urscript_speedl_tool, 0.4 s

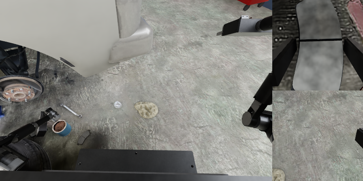R 429 336 562, 2 65 76, 100 0 -2, 82. L -736 980 316, -60 78 -19, -30 0 95, 47. Base. Camera 1003, 0 81 58, 100 0 0

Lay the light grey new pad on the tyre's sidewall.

speedl(in_tool([0.000, 0.000, 0.000, 0.00, 0.00, 0.00]), a=5) # right
rq_move(0) # right
speedl(in_tool([0.085, -0.003, -0.148, -0.15, -0.01, 0.21]), a=5) # left
rq_move(245) # left
set_base([0.000, 0.000, 0.000])
